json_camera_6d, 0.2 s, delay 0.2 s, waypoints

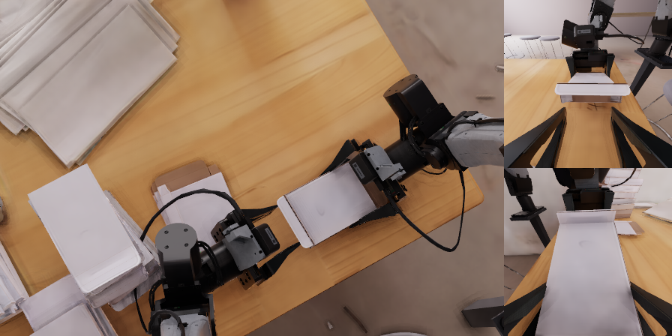R 139 47 1260, -81 55 21, -52 -83 19, 87. L 43 91 1219, 82 -44 37, 52 84 -17, 62. Camera 1264, 0 -20 -98
{"right": {"position": [0.139, 0.047, 1.260], "rotation": [-0.280, -0.048, -0.959, -0.517, -0.834, 0.193], "gripper": 0.087}, "left": {"position": [0.043, 0.091, 1.219], "rotation": [0.237, -0.333, -0.913, 0.523, 0.835, -0.169], "gripper": 0.062}}

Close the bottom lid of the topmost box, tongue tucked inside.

{"right": {"position": [0.140, 0.046, 1.262], "rotation": [-0.280, -0.044, -0.959, -0.519, -0.834, 0.189], "gripper": 0.084}, "left": {"position": [0.037, 0.100, 1.206], "rotation": [0.221, -0.316, -0.923, 0.516, 0.841, -0.164], "gripper": 0.062}}
